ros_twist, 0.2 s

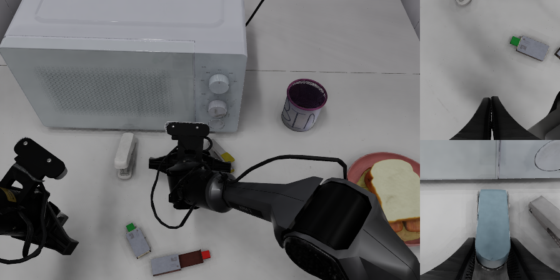R 424 35 19, 68 1 -74, -3 -100 -3, 27. L 222 235 156, 29 -19 -94, -56 -83 0, 0. Camera 5 6 708, 56 -1 -83, 1 -100 2

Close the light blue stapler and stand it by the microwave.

right_twist: {linear: {x: -0.002, y: 0.000, z: -0.006}, angular: {x: 0.00, y: 0.00, z: 0.00}}
right_gripper: {position: 0.017}
left_twist: {linear: {x: -0.002, y: 0.003, z: 0.001}, angular: {x: 0.00, y: 0.00, z: 0.00}}
left_gripper: {position: 0.000}
